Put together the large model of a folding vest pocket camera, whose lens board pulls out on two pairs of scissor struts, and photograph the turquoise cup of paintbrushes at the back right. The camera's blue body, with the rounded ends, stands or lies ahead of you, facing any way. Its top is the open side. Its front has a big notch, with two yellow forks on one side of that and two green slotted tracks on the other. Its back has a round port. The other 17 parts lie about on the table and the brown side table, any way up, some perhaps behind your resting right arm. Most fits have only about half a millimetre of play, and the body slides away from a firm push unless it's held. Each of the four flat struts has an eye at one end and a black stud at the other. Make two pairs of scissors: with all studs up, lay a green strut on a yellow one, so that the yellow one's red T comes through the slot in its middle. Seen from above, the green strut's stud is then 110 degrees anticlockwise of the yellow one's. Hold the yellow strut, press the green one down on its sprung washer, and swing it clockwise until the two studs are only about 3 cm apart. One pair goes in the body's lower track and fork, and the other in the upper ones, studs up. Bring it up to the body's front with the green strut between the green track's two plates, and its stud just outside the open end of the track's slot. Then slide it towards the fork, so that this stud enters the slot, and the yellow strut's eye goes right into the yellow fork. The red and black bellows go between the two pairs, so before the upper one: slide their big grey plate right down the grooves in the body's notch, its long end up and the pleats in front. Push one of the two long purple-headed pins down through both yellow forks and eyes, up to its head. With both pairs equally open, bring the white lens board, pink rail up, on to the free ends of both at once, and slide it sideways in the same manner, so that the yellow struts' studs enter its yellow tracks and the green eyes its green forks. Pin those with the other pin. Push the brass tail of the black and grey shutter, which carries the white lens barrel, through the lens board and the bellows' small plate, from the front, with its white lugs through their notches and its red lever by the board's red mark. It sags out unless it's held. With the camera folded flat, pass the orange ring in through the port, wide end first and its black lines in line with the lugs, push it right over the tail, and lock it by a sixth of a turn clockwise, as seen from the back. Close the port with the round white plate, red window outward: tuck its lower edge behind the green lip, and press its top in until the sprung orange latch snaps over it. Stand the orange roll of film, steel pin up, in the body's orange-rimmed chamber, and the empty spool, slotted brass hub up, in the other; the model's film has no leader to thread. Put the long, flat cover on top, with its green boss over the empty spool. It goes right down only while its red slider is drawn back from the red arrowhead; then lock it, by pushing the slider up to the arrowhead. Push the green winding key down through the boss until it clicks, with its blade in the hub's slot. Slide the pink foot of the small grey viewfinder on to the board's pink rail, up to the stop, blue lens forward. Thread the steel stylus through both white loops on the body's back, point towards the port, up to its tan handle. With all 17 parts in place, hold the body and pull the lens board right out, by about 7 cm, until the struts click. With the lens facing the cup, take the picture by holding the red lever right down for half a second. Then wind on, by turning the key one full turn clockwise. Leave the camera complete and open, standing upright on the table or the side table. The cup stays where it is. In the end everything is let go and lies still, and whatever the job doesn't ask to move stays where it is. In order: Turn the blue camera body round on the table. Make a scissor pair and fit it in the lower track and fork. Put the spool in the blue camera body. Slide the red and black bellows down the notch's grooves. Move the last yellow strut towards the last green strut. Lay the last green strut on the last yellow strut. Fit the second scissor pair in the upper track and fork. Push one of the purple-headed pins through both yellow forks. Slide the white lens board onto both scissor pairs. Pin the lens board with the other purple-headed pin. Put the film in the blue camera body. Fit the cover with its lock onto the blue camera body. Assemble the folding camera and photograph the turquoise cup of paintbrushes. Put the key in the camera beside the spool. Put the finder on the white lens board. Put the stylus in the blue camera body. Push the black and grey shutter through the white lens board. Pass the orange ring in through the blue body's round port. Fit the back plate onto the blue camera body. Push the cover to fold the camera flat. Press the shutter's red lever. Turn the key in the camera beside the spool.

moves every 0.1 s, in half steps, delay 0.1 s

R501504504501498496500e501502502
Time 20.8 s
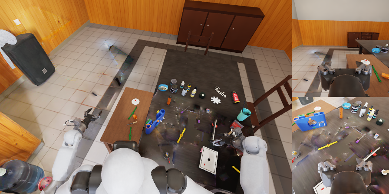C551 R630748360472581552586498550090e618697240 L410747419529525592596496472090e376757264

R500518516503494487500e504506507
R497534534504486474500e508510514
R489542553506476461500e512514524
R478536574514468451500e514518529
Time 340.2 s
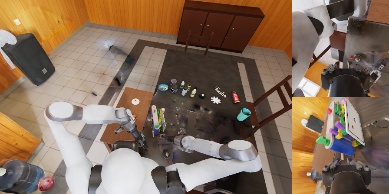C551 R533781377435561545572569508024e620665300 L513751336556569455520541589028e401647344

R491500490
R491500490
R494500491
R497502495
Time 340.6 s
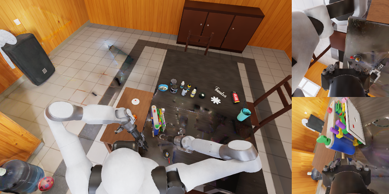C551 R532781376435561544571570509024e620665300 L513751336556569455520541589028e401647344

hold
hold
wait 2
R500496500501496496500e499496498
R501488496507488486500e494482491
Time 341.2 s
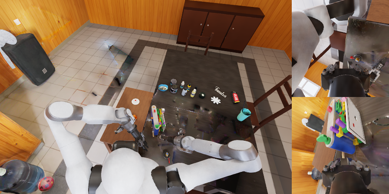C551 R532781375435562544571570509024e620665299 L513751336556569455520541589028e401647344

R507476496513478470500e489464482
R522468498517470454500e484450469
R544454509524468442500e478442456
R570440523532470432500e475438443
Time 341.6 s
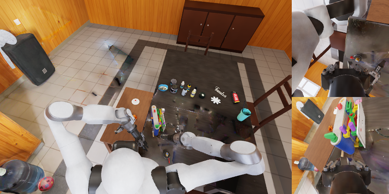C551 R536777375445574539584547528024e617658294 L513751336556569455520541589028e401647344

R592424534536474424500e473442430
R605406547540480423500e471450423
R606390551541486427500e473460422
R597386545539494436500e474470426
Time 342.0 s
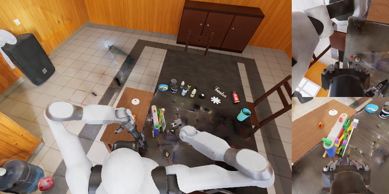C551 R556761382482583553587489548024e612647282 L513751336556569455520541589028e401647344

R575398534533496452500e480480439
R544434517520498472500e487490460
R518472506508500490500e496496485
R504494501
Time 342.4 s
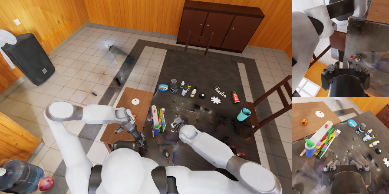C551 R569744388503573568578455544024e609644271 L513751336556569455520541589028e401647344

hold
hold
hold
L502504501502502499500e505504505
L512518507506510498500e514518521
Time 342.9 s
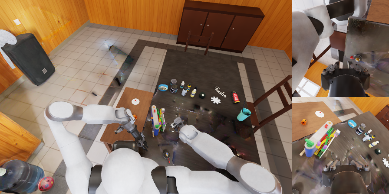C551 R569744388503573568577455544024e609643271 L513751336556570455520541589028e402649346

L526536512511522495500e526542543
L541552514514530492500e537566561
L555562514517534487500e545586567
L570568513518536483500e549602568
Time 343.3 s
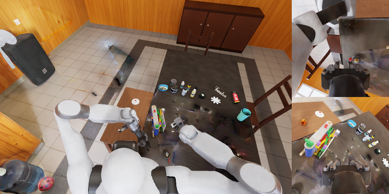C551 R569744388504573568577455544024e609643270 L520761340550573453540529587028e408660354

L580570512518534481500e554618562
L587570510515532479500e556626554
L591564507515528477500e554628541
L586558506513522478500e549620528
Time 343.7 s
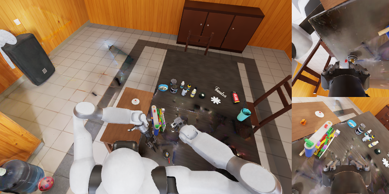C551 R569744388504573568578455544024e609643270 L533775342548573451560513579028e417680364

L577546502509516481500e541604516
L560536501507510486500e533582508
L537520499504506491500e521550503
L516506498e511522501
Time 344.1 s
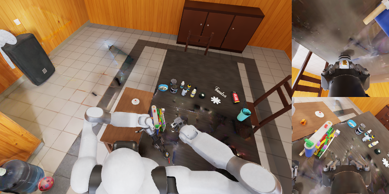C551 R569744388504573568578455544024e609643270 L546784343551571451569500572028e424698368

L506498498
hold
hold
hold
L507508494500500500535
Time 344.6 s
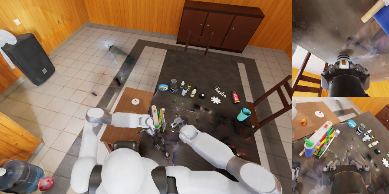C551 R569744388504573568578455544024e609643270 L547784343551570451570499572028e425700368

L511518489500500500535
L510516491501500502525
L506514492501500502508
L507512494e501528498
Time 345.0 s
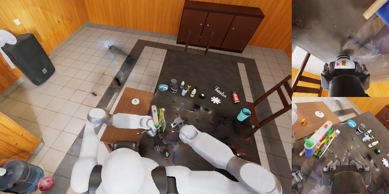C551 R569744388504573568578455544024e609643270 L549786341551570451570499571062e426702368

L506516492e499534498
L510510491
L509510496
L509510494
